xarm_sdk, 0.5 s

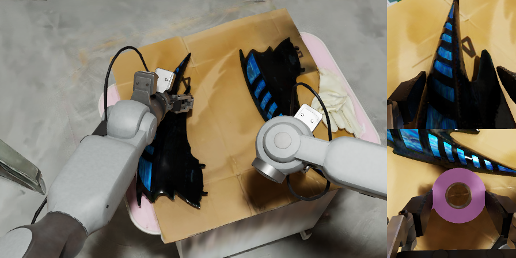R 458 -290 67, 22 -30 -93, -82 -57 0, 57. L 717 -109 43, 54 -45 -71, -59 -81 6, 77. Camera 111 56 1039, 44 -16 -88, -33 -94 0
right.set_servo_cartesian([457.9, -290.3, 67.2, -179.8, -21.9, -55.1])
right.set_gripper_position(486)
left.set_servo_cartesian([717.4, -108.5, 43.1, 175.5, -44.6, -33.1])
left.set_gripper_position(653)

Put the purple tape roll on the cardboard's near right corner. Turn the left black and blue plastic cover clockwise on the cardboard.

right.set_servo_cartesian([454.6, -299.5, 72.4, -179.8, -22.0, -54.8])
right.set_gripper_position(331)
left.set_servo_cartesian([711.8, -114.5, 46.3, 175.5, -44.7, -35.4])
left.set_gripper_position(507)
